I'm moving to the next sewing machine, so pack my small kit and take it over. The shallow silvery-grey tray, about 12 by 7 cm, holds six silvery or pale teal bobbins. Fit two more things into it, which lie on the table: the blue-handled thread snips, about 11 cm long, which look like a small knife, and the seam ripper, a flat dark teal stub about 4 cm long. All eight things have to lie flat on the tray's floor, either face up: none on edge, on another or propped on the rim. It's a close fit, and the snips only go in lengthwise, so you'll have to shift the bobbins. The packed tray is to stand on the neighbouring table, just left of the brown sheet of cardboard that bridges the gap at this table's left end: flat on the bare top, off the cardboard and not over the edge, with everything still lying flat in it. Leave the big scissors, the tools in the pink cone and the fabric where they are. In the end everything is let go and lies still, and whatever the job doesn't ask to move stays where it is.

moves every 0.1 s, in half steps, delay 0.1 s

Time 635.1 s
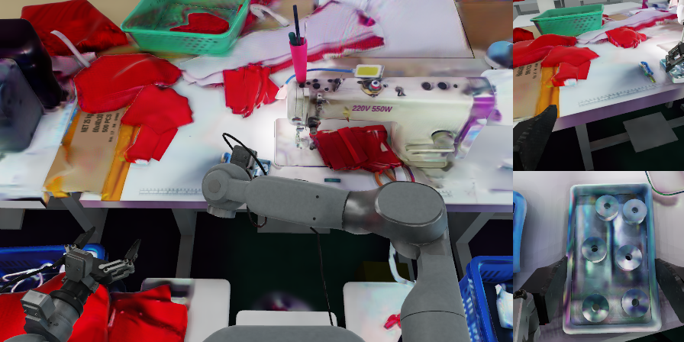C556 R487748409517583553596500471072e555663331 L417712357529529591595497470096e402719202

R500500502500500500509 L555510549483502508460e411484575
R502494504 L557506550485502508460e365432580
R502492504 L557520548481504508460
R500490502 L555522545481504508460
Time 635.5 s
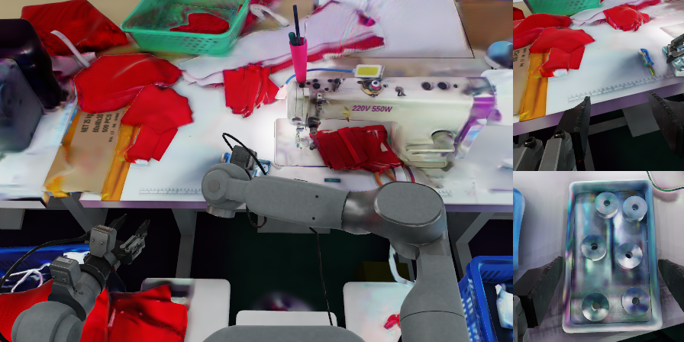C556 R487748408517583553596499470081e555663331 L426715366527542587596497471040e384713217

R502474500 L551522547481502510468e402414627
R504458500 L553522551481502510481e420414641
R504450504 L547518549483502510500
R528468501496496502500 L545516552483502510500
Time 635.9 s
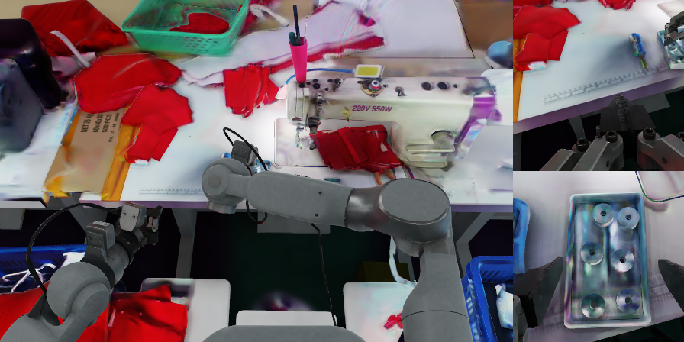C556 R487743408517583553596499470081e558661331 L437720375525556579596498471000e366697242

R556486498490492503500 L550514555483502508500e484440642
R570492501488492501500 L546512554483502510500e494438635
R564492499488492501500 L544516556483500510500
R564494497488490503500 L546514558483500510500
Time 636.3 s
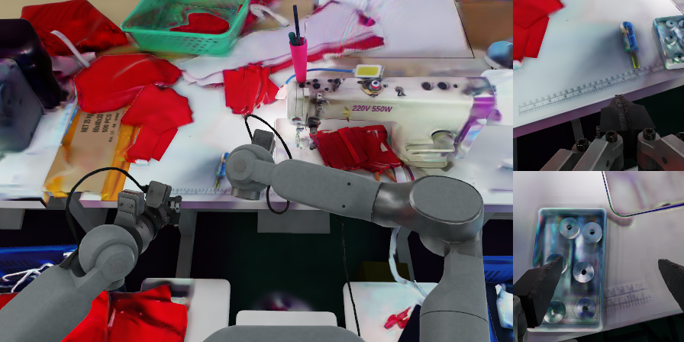C556 R497741408514586548597498474081e567658329 L445724382524566572596498471000e363688264

R570496499490492503500e568508479 L548512555483500508500e528440622
R572496499490492503500e566512477 L544512554485500510500e533442611
R566500495486492503500 L544514554485500510500
R568500499488492503500 L545516548485500508500
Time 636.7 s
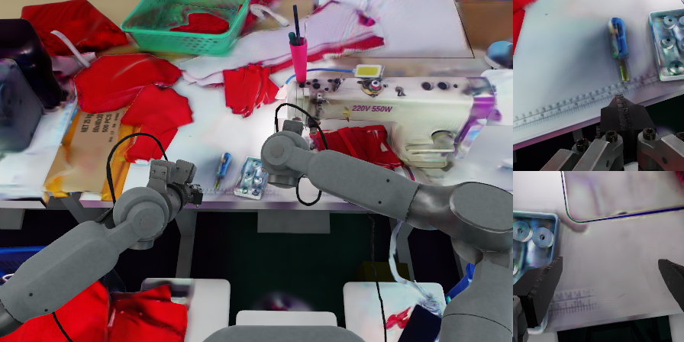C556 R512740408509591541598498482081e581658325 L456729393520577561596499471000e370678290

R569496503490492503500 L543516546488500505500
R572496501488492503500 L541518544490500505500
R566496501488494503500 L538520536492498505500
R545496504494498501500e525504485 L523510526
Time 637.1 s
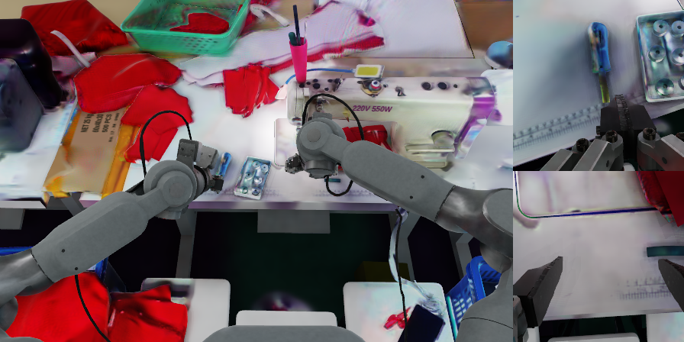C556 R526740407505594533599499489081e590657320 L466733401517583553596499470000e379673305

R534496503496498500500e517504490 L520510520496500502500e523466532
R530500499494496503500 L520510520494500503500e524454534
R538500502494498503500 L520504522
R530498503 L516504516496500502500
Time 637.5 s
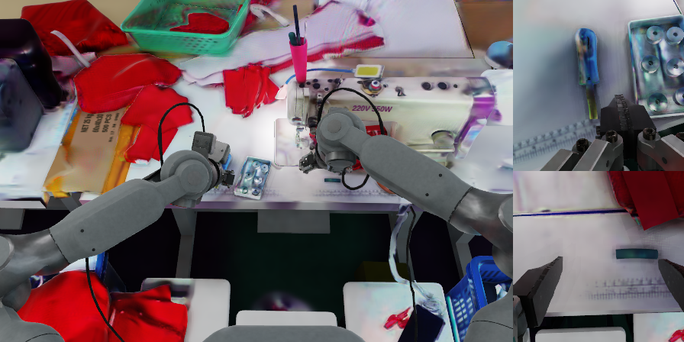C556 R533740407503596529600499492081e594657318 L471736404516585551596500471000e385669312

R520496502498498500500 L513506511e518468520
R516498502496496500500 L509502513e514458519
R516498502 L505500514498500502500
R518498502 L507502509
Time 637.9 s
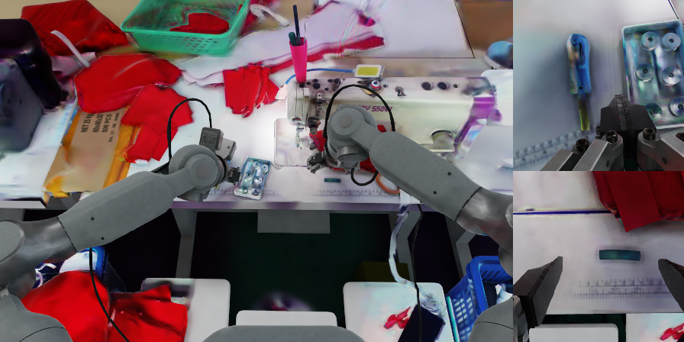C556 R537740407502596527600499494081e596657316 L474737406515586549596500471000e389664316

R518498500498500500500 L511500509
R514498501e502482498 L509502509e516458514
R510498503e500482500 L507500505e511456511
R508498503 L495494507
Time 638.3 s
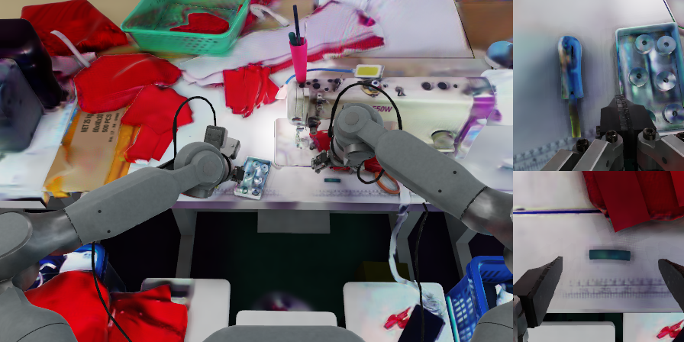C556 R540740407502597526600500494081e597656316 L476738407516586548596499470000e391661318

L496496502
hold
hold
L500496502
hold
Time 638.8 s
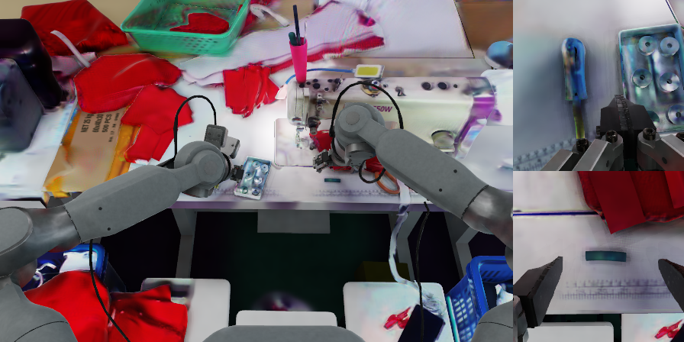C556 R540740407502597526600499494081e597655316 L475738408515586548596500470000e391658318

hold
hold
hold
R496520502498504500477 L522514496
R494540505498508500476 L545530491
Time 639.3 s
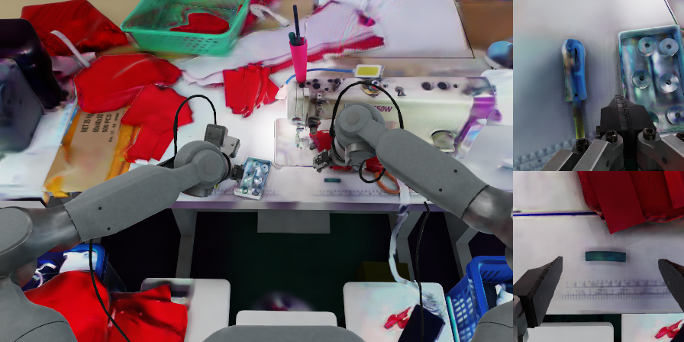C556 R540740407502597526600499493079e597655316 L476738408515586549596500471000e392658318

R496548500498504500482 L537540488
R500544498500500500495 L513542489e517488512
R502524498 L494534499e511480507
R502512496 L496526500
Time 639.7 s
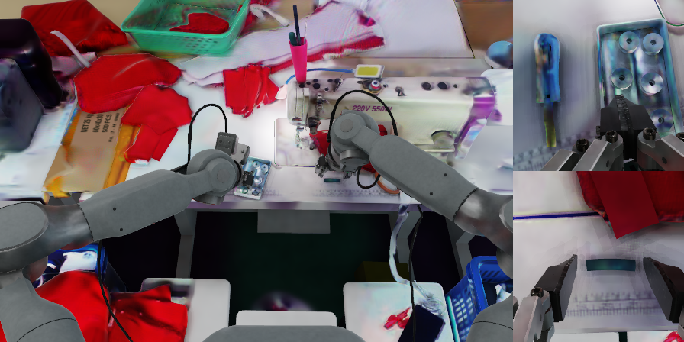C556 R540747408502597525600500491058e595658317 L481744407516586548596499471000e395659321

L490514497
L485508491
Re496486502 L488506477e491480493
Re496486502 L497504468e493476495
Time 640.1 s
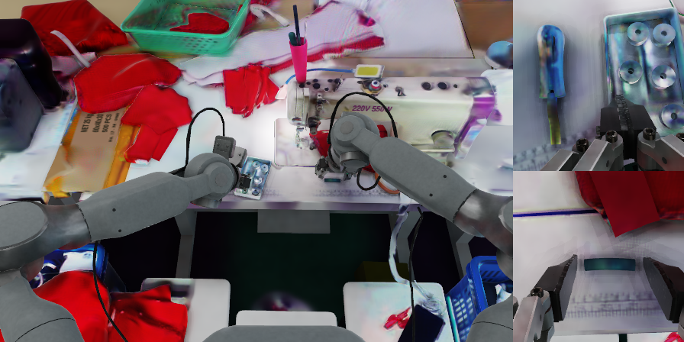C556 R540748408502597525600500491058e596658317 L479746406515586548596500471000e395657320

L513500469
L522500476
L524500483
L521500488
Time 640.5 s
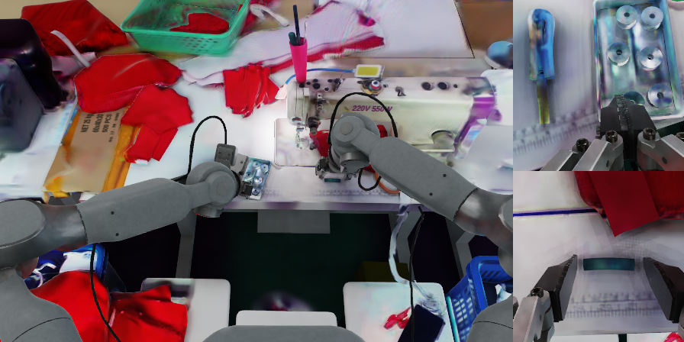C556 R540748408502597525600500491058e595657317 L481746401515586548596500471000e395654320

L503500514e515486509
L493502533e515484509
L479498546
Re496486502 L476500545
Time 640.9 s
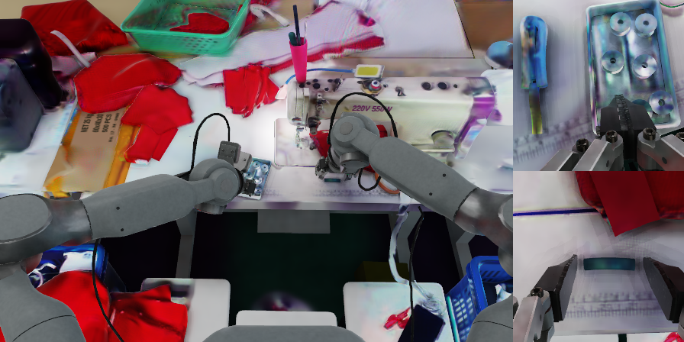C556 R540748408503597525600500491058e595656317 L482746404516586548595499470000e397652322

Re496486502 L490500535
L501500530
L511502527e530484515
L509502531e532480517
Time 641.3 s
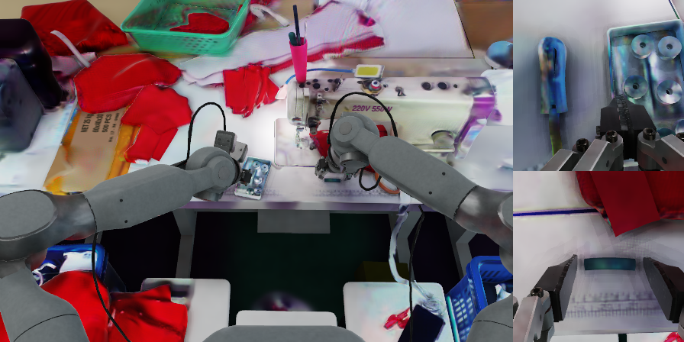C556 R540748408502597525600500491058e595655317 L480746411515586548596499471000e399652323

L520498514
L534498497
L537502488
L531502493
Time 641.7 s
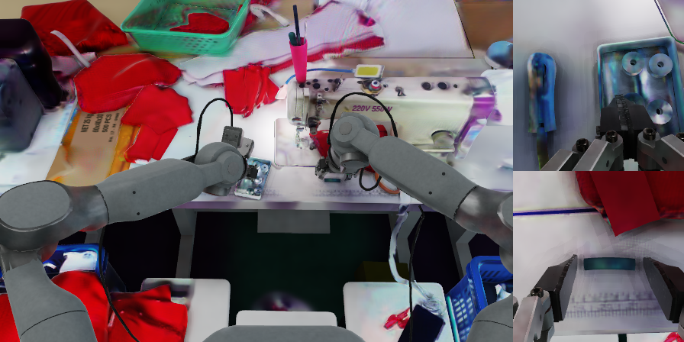C556 R540748408503597525600500491058e595655317 L485746413515586548596500471000e404649326

L521504492e521490508
L525504485e521488508
L516502498
L509500513
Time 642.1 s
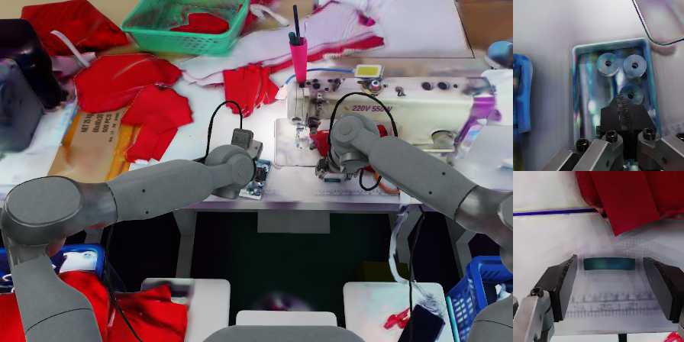C556 R540748408502597525600500491058e595655317 L489746411515586548596499471000e407648327

L485500526
L467502528
L469504535
Re496490502 L482502542e521490508
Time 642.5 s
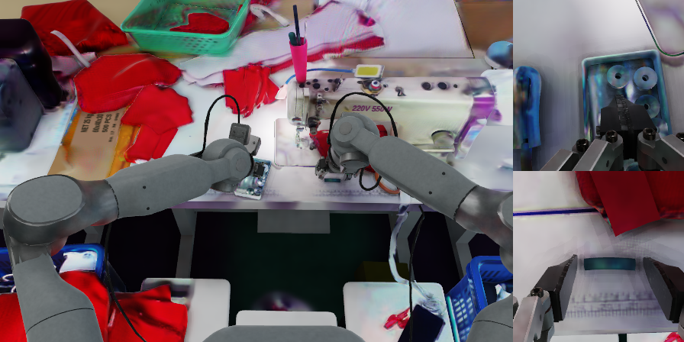C556 R540748408502597525600500491058e595655317 L487746416516586548595499470000e409648327

Re496488502 L514504535e540490516
L529502527
L530500515
L521502506
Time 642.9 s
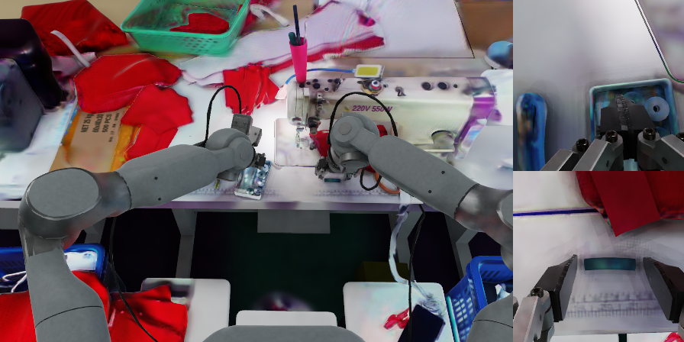C556 R540748408502597525600500491058e595653317 L489746422515586548596500471000e414647329

L512506495
L513508491
L497486488e500476496
L484464486e487460489
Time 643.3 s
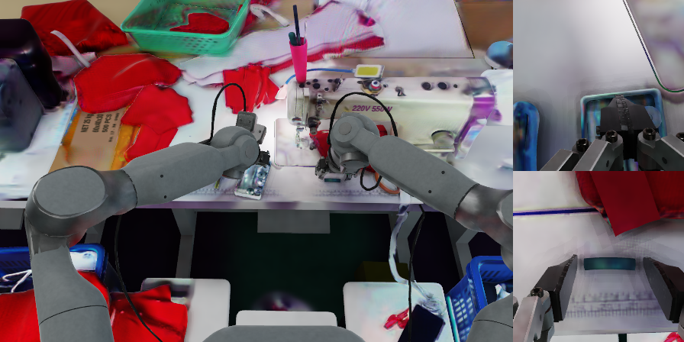C556 R540748408502597525600500491058e595653317 L491745422515586548596500471000e415646330

L453458493498498502500
L435474493
L433490491500496502500
L459496492
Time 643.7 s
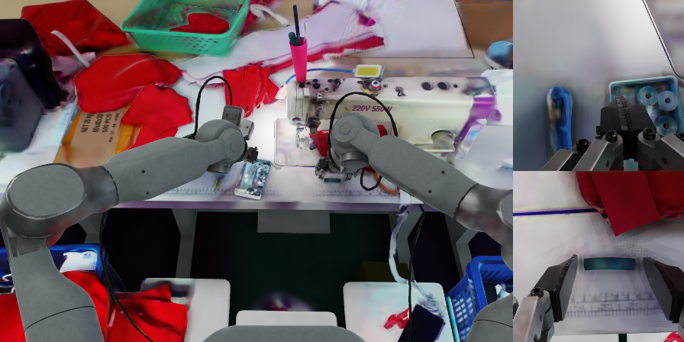C556 R540748408502597525600500491058e595653317 L482739421514587548596500472000e410640327

L471496493
L469494493
L465494495500498500500e485478487
L473496495e493476491
